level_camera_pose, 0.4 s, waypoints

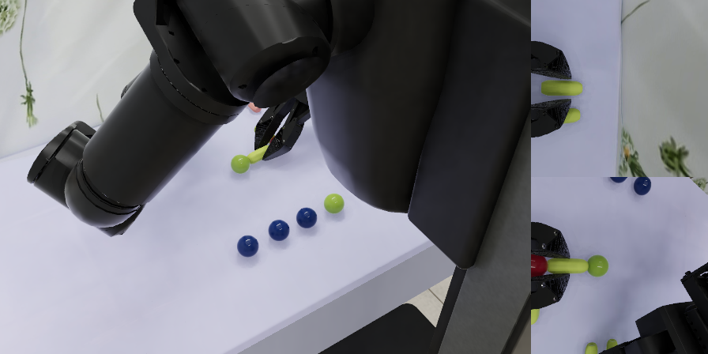R -3 804 876, -55 73 -41, -60 0 80, 18. L -161 804 949, -31 81 49, 85 0 53, 26. Camera 823, 0 70 71, 100 0 0
R499701469445573459440500580018 L460701487469581549585500553026

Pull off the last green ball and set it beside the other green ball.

R499701469445573459440500580007 L462689485474580554590500544036
